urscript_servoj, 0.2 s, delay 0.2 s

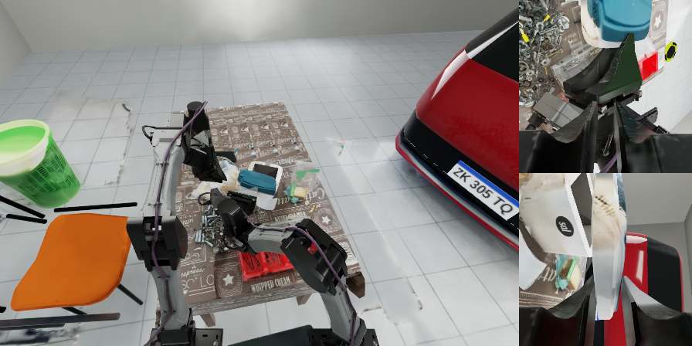R joints 49 121 72 35 57 -68, 443 43 159, 98 -14 -14, 11 -20 97, 22. L joints 3 117 128 -79 36 -10, 422 148 262, 34 -57 -75, -1 -80 60, 15. Camera -92 46 867, 66 -3 -75, 0 -100 3
servoj([0.8622, 2.1177, 1.2517, 0.6189, 0.9867, -1.1802]) # right
rq_move(190) # right
servoj([0.0574, 2.0489, 2.2402, -1.3762, 0.6271, -0.1771]) # left
rq_move(211) # left

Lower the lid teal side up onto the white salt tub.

servoj([0.7710, 2.2539, 1.4169, 0.5951, 0.9749, -1.3600]) # right
rq_move(255) # right
servoj([-0.1447, 2.0746, 2.2686, -1.0976, 0.3298, -0.1775]) # left
rq_move(237) # left
